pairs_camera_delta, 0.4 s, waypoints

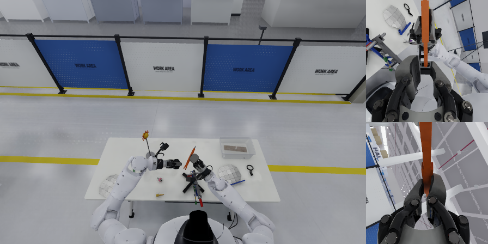R 52 218 1065, -68 -73 -5, 39 -30 -87, 14. L -19 252 1020, 92 9 39, 40 -27 -87, 17. Camera 1323, 0 -70 -71

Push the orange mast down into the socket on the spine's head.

R: position x=+48 y=+42 z=+38 rotation rx=-20.5 ry=-8.8 rz=+6.0 grip=-14 | L: position x=-39 y=+29 z=+51 rotation rx=+13.1 ry=-3.2 rz=+16.1 grip=-1
